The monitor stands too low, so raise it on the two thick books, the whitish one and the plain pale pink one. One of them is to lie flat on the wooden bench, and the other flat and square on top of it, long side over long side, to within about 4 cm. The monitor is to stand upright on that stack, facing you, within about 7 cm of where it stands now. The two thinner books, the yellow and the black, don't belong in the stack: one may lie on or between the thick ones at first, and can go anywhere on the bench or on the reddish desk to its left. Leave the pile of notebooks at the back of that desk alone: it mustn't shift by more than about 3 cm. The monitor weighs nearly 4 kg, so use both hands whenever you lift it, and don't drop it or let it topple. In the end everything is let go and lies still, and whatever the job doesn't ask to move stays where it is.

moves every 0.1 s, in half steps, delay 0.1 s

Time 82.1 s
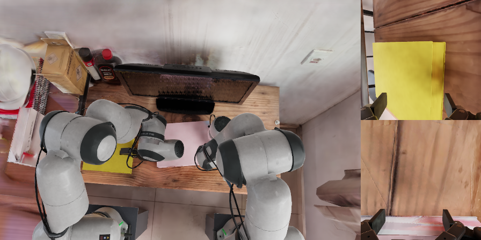C575 R537849314501600500508500400089e547681273 L433841297430571504571570495088e429685285

R482494498 L510448501
R480492496502504500500 L498462498494504495492
R476492495 L491472493487508492492
R472490495502504500500 L484454500487510488495
R472492497 L480446502487512488500
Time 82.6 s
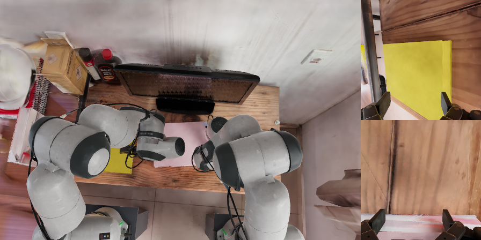C575 R534848313501600500505500400089e545680272 L434829298432573504573568489080e427674276

R476494497500504502500 L476456495487512488500
R476496495 L474462495487510486500
R472498495500506502500 L472462499489510487500
R470498495500506502500 L468460498489510487500
R470498495 L470462497490510485500
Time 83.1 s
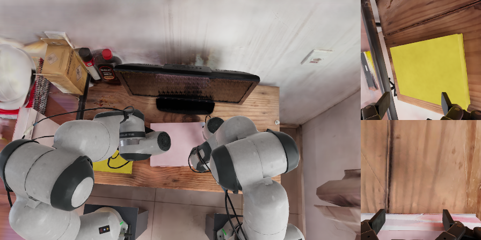C575 R530847312501600500502500400089e542679271 L427818298441580503577558474080e423660258

R472498497502504502500 L468464496490510485500
R474498497 L466464502490512485500
R472500497502504500500 L469464505492512483500
R472500497 L475464511492510483500
R472500497500504502500 L472464515492510483500
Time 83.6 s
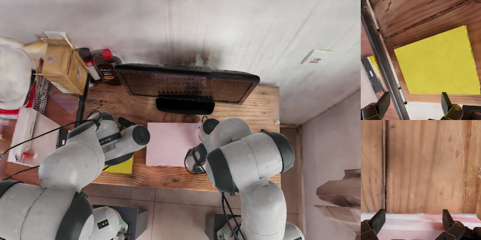C575 R526847311501600500500500400089e540679270 L419808299452588501581544462080e426653237

R474500499 L479466522494512481500
R474500501 L481466526494512481500
R478500501 L485466528496512481500
R482500502 L490468533496512481500
R506488501 L492470537498512480500
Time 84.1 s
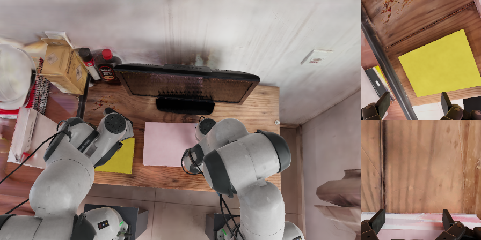C575 R523847311501600500498500400089e539679269 L414799305467594501583530452080e428651224

R524476501 L492472537498512480500
R544456503496502500491 L496476536498512482500
R552448502492502499491 L497480530498510484500
R547444507490502501493 L501484526500510486500
R528466503494502501500 L502492516499506492500
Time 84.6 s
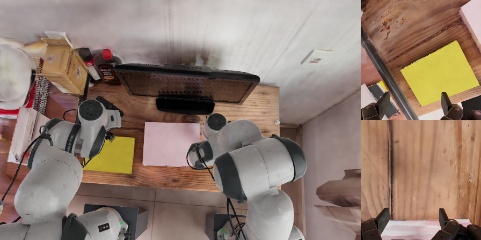C575 R532838312501600497497497400079e545672264 L412793314482598503581516444080e425651222

R523466507494502503500 L500492518501506492500
R521456510493504505500 L501490524501508488500
R538436520491504507500 L498484532502510484500
R529456513493502505500 L500492518499506490500
R515464512495502511500 L502492518499506490500
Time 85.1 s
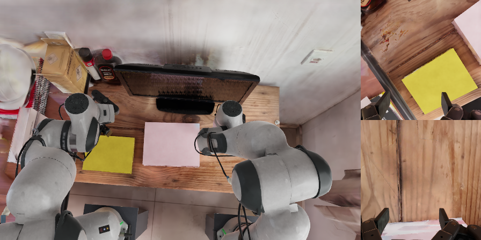C575 R540827315497600491494491401079e554665257 L412790319492600505578509439080e423650223

R514458516498504518500 L503490525501510488500
R535436526498506522500 L500486532502512484500
R525456513497504512500 L500492520501506490500
R513464510499502512500 L502492520501506490500
R520458514500504516500 L503490525503510488500
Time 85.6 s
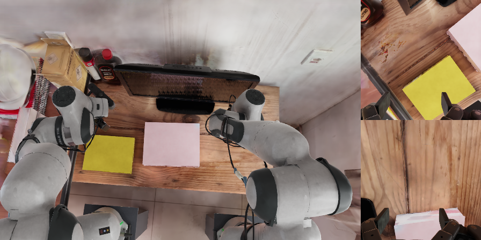C575 R546816320485598488492487401079e561661250 L413787325502600507575503433080e421651225

R544438523499506522500 L502488532504512484500
R531458514498502514500 L502494520501508490500
R519468510501502512500 L504494521503508488500
R527464509502504514500 L505490527504512486500
R553442516502504520500 L502488532504512482500
